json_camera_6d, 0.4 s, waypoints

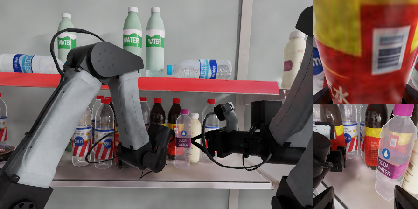R 133 100 557, -68 5 73, 73 -4 69, 65. L -112 159 671, -60 1 80, 80 -3 60, 60. Camera 297, 2 -99 -10
{"right": {"position": [0.133, 0.100, 0.557], "rotation": [-0.065, -0.998, 0.003, 0.727, -0.045, 0.685], "gripper": 0.065}, "left": {"position": [-0.112, 0.159, 0.671], "rotation": [-0.026, -1.000, -0.008, 0.797, -0.025, 0.604], "gripper": 0.060}}

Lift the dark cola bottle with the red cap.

{"right": {"position": [0.133, 0.101, 0.557], "rotation": [-0.065, -0.998, 0.001, 0.726, -0.046, 0.686], "gripper": 0.064}, "left": {"position": [-0.110, 0.112, 0.667], "rotation": [-0.102, -0.989, -0.111, 0.788, -0.148, 0.597], "gripper": 0.021}}
